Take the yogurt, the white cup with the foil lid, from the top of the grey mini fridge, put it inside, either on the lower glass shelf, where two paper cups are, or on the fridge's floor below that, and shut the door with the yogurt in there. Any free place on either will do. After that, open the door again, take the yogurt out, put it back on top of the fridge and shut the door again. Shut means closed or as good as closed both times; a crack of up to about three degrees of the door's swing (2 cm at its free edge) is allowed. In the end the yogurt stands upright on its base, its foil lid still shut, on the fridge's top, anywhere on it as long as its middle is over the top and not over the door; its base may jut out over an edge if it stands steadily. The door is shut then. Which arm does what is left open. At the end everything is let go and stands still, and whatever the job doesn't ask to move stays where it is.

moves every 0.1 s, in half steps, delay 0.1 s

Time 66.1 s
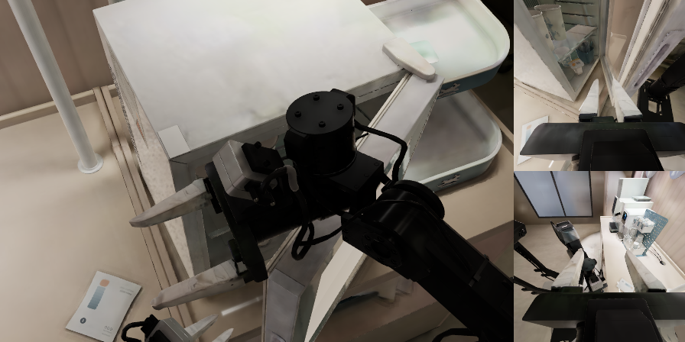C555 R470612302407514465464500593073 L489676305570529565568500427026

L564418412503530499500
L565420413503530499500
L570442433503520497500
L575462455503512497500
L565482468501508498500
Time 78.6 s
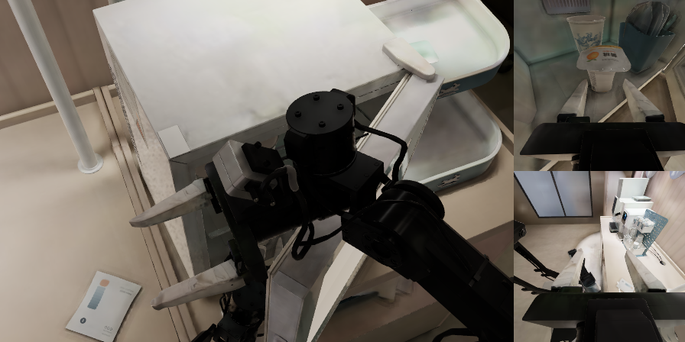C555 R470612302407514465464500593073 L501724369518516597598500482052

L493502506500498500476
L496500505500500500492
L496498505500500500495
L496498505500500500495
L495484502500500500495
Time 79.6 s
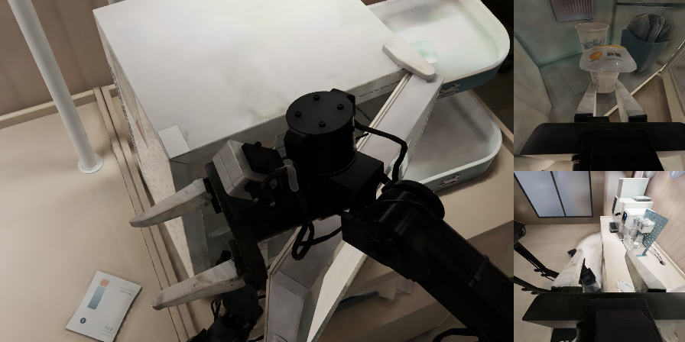C555 R470612302407514465464500593073 L496719361521516596598500479034

L491482443500506500500
L495480443500508500500
L493476433501510498500
L494476445503508499500
L492460446503508499500
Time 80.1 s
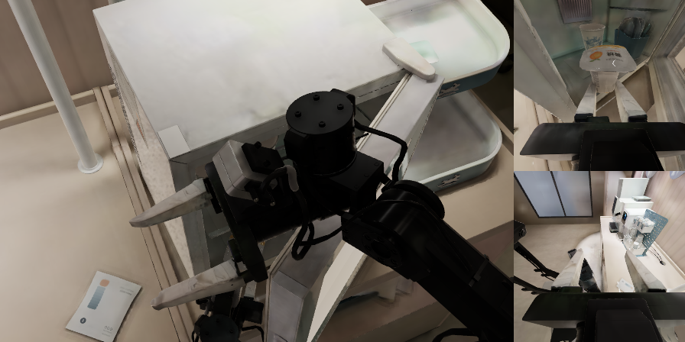C555 R470612302407514465464500593073 L492716347526518595596500474034

L484448438501512498500
L479426440503512499500
L478414451505510498500
L488442473503506497500
L496472489
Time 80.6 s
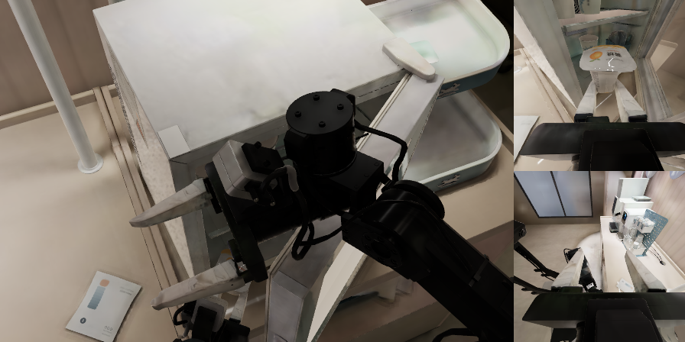C555 R470612302407514465464500593073 L489702335534517592594500465034

L498496499
hold
hold
L500496500
L500494500
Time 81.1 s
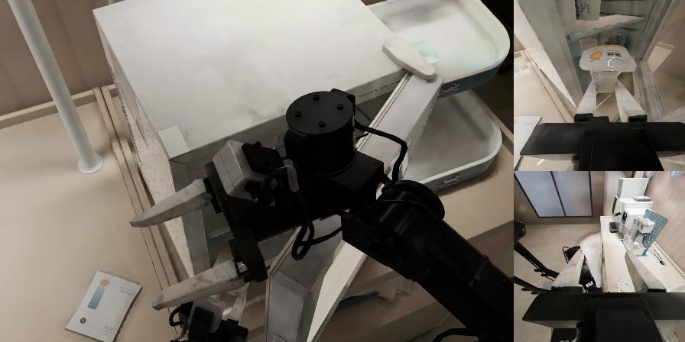C555 R470612302407514465464500593073 L489703335534517592594500465034

L500494500
L500496500
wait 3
L485476476499508502500
L472452450497514503500
L457424435497518501500
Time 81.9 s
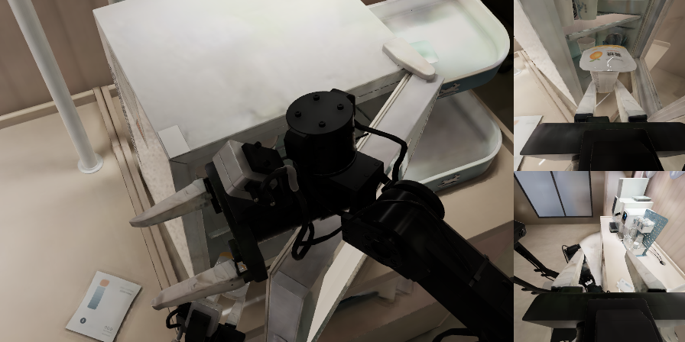C555 R470612302407514465464500593073 L486700330539519590592501460034

L453416429497522501500
L449414433496524500500
L450408440497524501500
L451396454500524500500
L454390460501526498500
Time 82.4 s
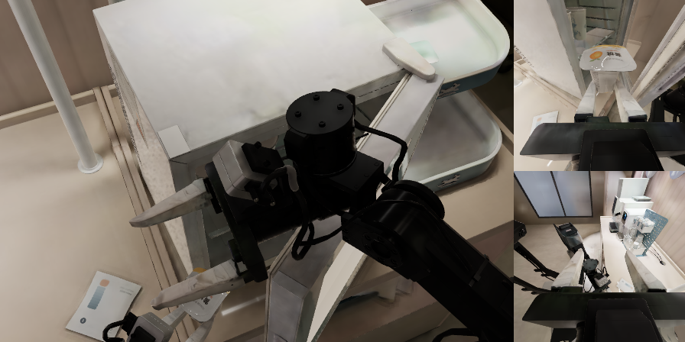C555 R470612302407514465464500593073 L476678314560523577579500439034

L457386470503524497500
L458382472506524496500
L458382472506526496500
L457382474503524497500
L457382474503524497500
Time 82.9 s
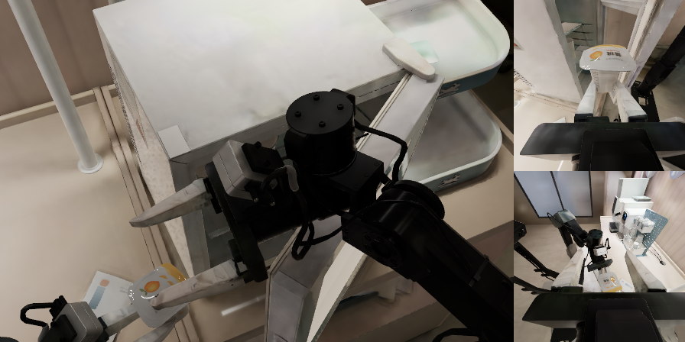C555 R470612302407514465464500593073 L467652305578521559560498420034

L458382472506526496500
L457384474505524498500
L459386475503524497500
L490398489503522497500
L518416504503518499500
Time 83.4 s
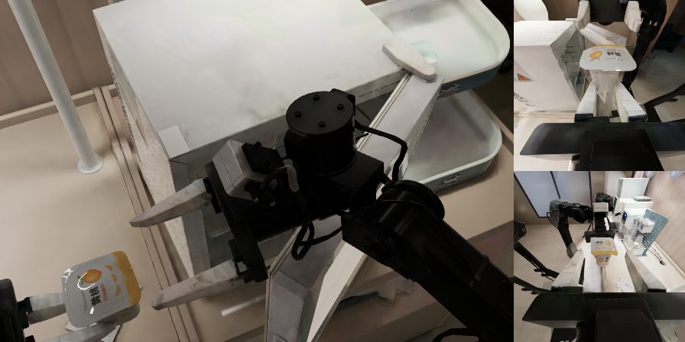C555 R470612302407514465464500593073 L459624297590517540540501408034

L539458515500510500500
L545488518
L543504513
L535500509
L527500508
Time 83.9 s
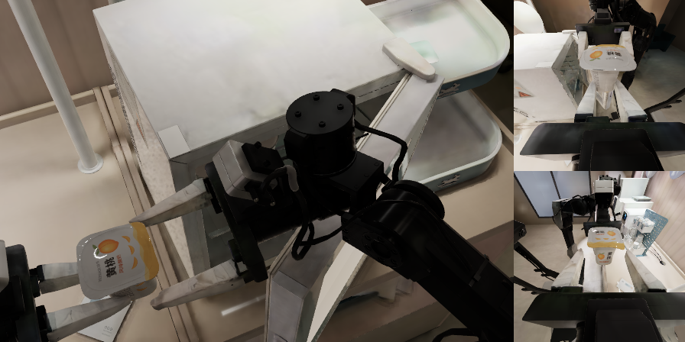C555 R470612302407514465464500593073 L467619300592517536536501407034

L524500506
L521502507
L521502507
L519502506
L520502505
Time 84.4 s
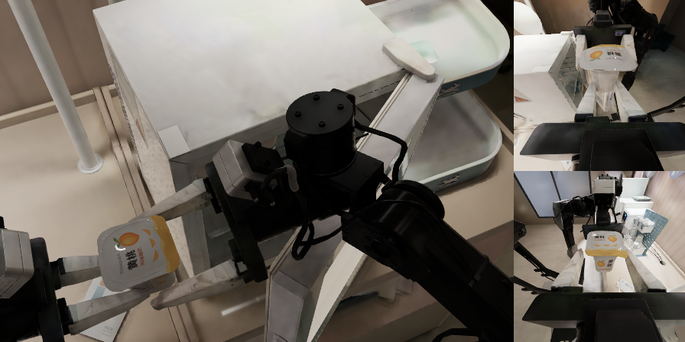C555 R470612302407514465464500593073 L470619302592517536536501407034

L516500503
L510500502
L506502501
L504504500
L506504501
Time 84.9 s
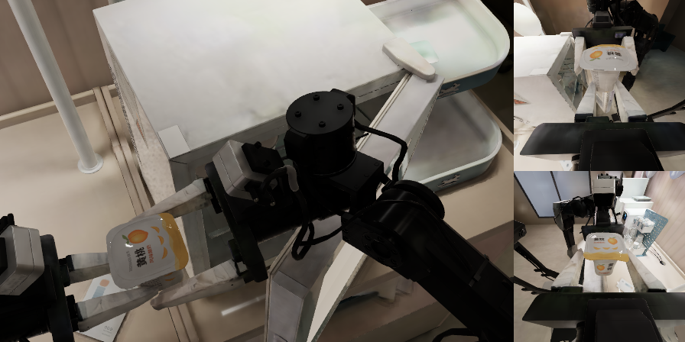C555 R470612302407514465464500593073 L472618302592516536536501407034

L506502501
L504504502
hold
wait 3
R502504501
R505506502
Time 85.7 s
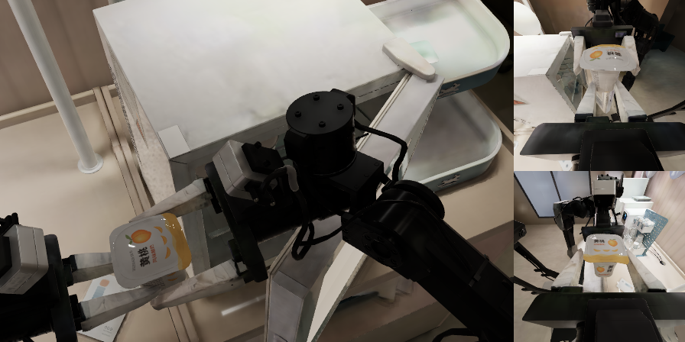C555 R471612302407514465464500593073 L472619302592517535536501407034

R505506502501502498460
R503504503500502500460
R502502501500500500473
R500500500500500500489
R500498500500500500492
